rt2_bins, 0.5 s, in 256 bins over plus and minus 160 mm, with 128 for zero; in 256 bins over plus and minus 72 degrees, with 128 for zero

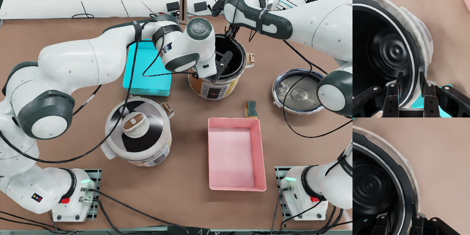R 633 -217 231, 0 -2 -100, 81 -59 1, 30. L 461 -83 240, 21 -16 -96, -79 55 -27, 31. Camera -35 32 1047, 33 1 -94, -1 -100 -2

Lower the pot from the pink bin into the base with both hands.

0 128 129 141 128 128 128 167 125 131 141 128 128 128 165
